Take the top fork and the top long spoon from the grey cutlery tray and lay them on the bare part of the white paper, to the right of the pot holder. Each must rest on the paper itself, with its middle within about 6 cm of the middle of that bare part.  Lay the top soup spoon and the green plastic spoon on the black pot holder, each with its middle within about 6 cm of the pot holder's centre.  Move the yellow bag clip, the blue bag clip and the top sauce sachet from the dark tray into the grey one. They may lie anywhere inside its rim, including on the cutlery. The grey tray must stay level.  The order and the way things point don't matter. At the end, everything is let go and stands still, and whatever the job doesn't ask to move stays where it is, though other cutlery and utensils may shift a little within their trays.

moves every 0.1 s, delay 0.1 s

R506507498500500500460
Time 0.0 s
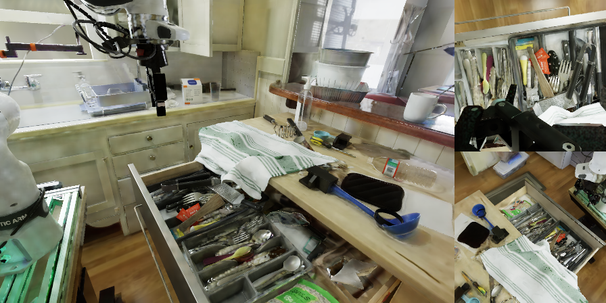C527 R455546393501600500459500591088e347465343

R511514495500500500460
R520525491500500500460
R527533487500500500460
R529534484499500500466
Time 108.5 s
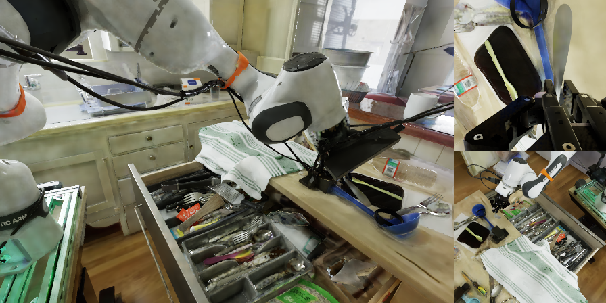C527 R581578371553581524420558483017e437492342

R538505524497485494490
R544504528497483493490
R536503524498487495490
R538507524498486494490
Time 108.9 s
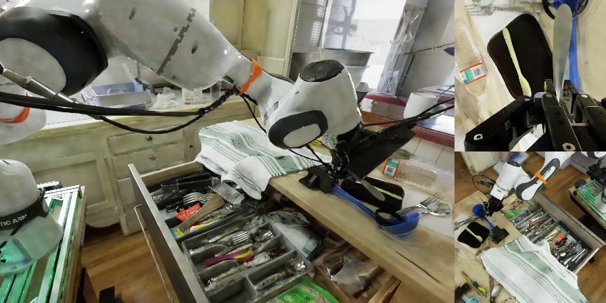C527 R590579376555578530426562473017e443502341

R540509526497484493490
R538508525497485494490
R534513523497488495490
R530516519498491496490
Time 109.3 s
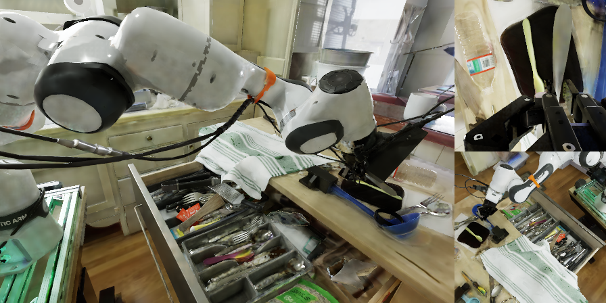C527 R599581381555576536433565464017e449514343

R524520517498494497490
R519522515498496498490
R513516512498497498490
R510515511498497498490
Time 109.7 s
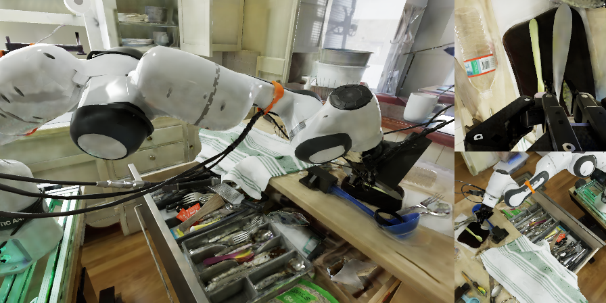C527 R605587383555575538436567461017e453526347

R507512510498497499490
R506511510498497499490
R504508510498497500490
R503508511498497500490
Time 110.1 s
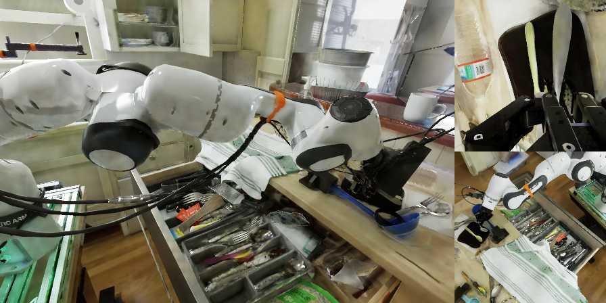C527 R607591383555574538437567461017e454533349

R503507511498498500490
R503508512498498499490
R502508512498497499490
R502508511497497499490
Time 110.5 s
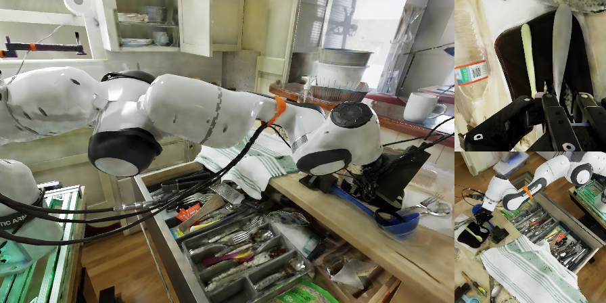C527 R608594384555574538437567461017e455536351

R501504511497497500490
R501501510498497500490
R500499510498497500490
R500499510498498500490
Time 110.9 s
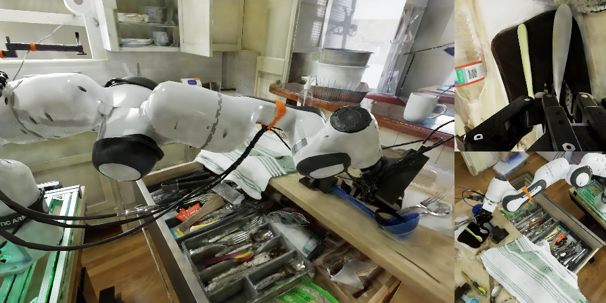C527 R609596384555574538437567461017e455539352

R499499511498498500514
R499499511497497500512
R499499510498498500512
R499499507
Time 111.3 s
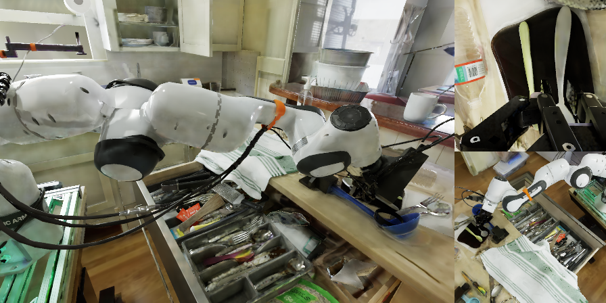C527 R609595385555574538438567460027e455540353

R500501502
R499502498
R500502497
R500501498
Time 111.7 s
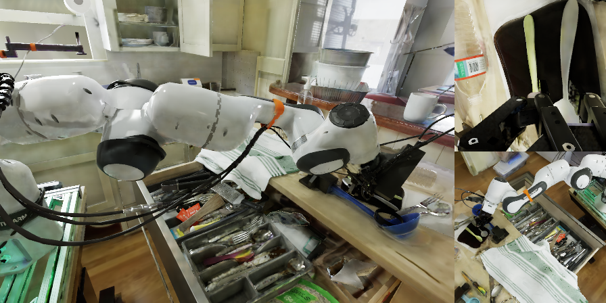C527 R609595387555575538438567458029e455541355

hold
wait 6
R497491500
R496483499
R488472498
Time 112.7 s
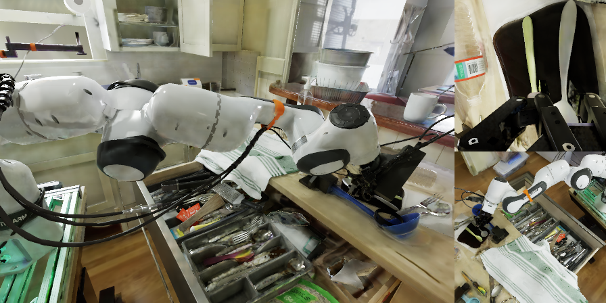C527 R609595386555575538438567459029e455540354

R480464497
R468463498500502502524
R457467498500504504524
R448478500501510508521
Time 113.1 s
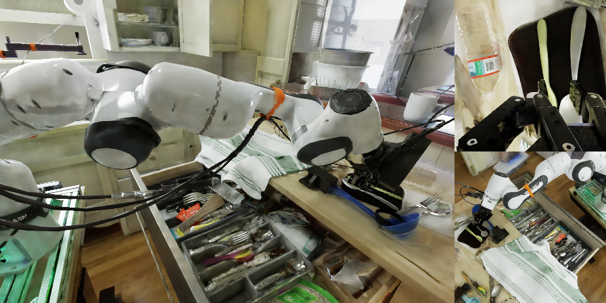C527 R608585385557573538439568460036e454529350

R442489502502516512512
R439498501503521514500
R438502498503523514500
R439502496503525514500
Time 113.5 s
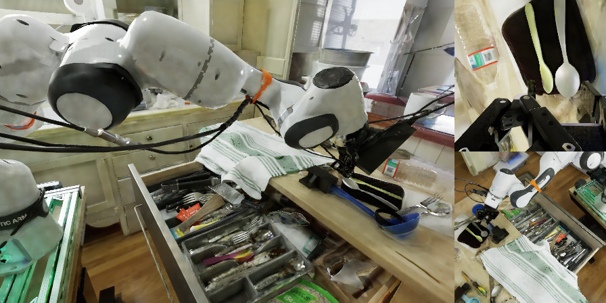C527 R597581388554577533428563472053e449511347

R439500494503525514500
R440497494504526513500
R441495494505526513500
R442495494505527513500
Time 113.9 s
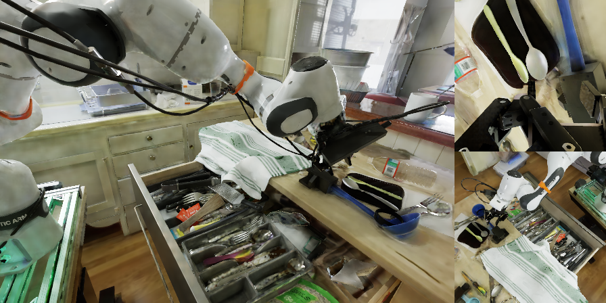C527 R584581390550583524416553491053e442498351

R442496494505526513500
R441498495505526514500
R441498495505526514500
R441499495505526514500
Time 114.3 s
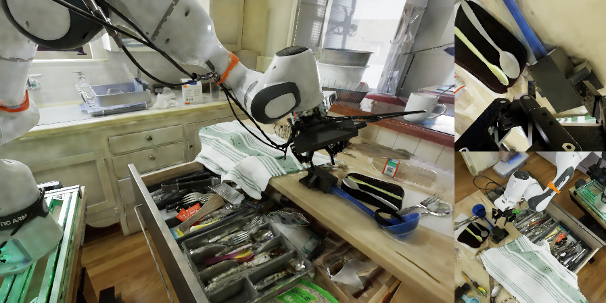C527 R571581391544588516410542514053e435489357

R442500495506526513500
R443501496506526513500
R444503496506526513500
R445504496506526513500
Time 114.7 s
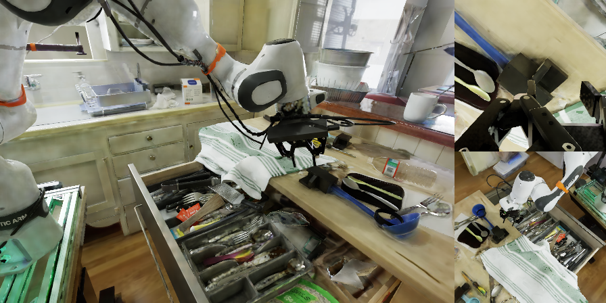C527 R559581393536593510412530538053e429482360

R447504496506526513500
R448505496506526513500
R449506496506526513500
R450507497506526513500
